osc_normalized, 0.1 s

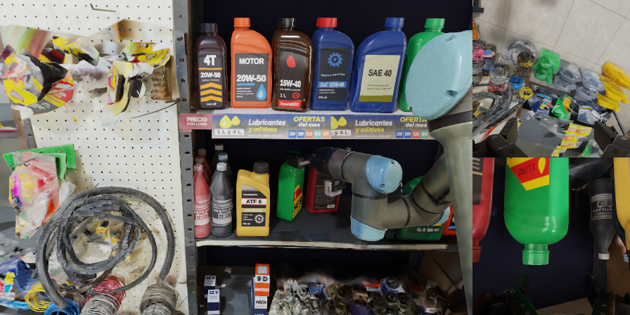R 697 -386 246, 97 17 -18, -18 98 -1, 66. L 375 536 426, 48 -1 -88, 1 100 -1, 88. Camera -100 78 614, 87 -30 -39, -33 -95 0

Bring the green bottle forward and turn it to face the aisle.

[0.000, -0.008, -0.001, -0.005, 0.005, 0.004, -0.52, 0.000, 0.000, 0.000, 0.000, 0.000, 0.000, -1.00]
